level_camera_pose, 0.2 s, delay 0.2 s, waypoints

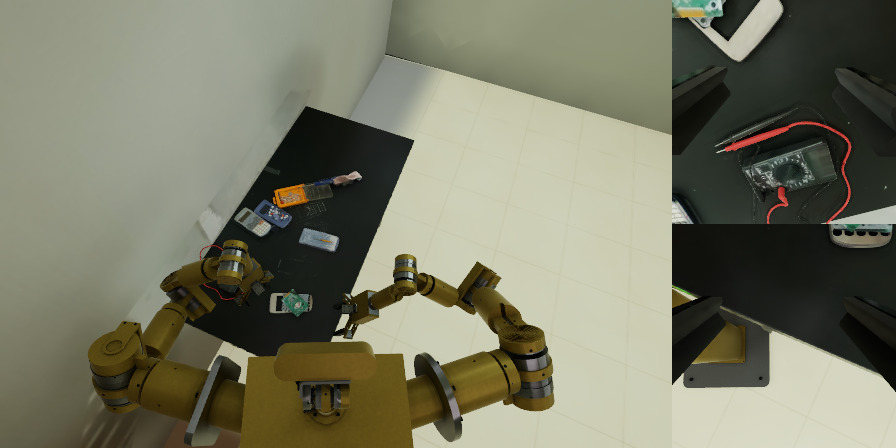R 15 1269 359, -51 86 0, -1 0 100, 81. L -262 1238 443, -1 100 1, -71 0 -70, 73. Camera 1324, 1 86 51, 100 -1 0
R504817340449586500499500600081 L435810361499600501429500430073

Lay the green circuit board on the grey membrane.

R504817340450586500499500600082 L433809361499600501429500430075
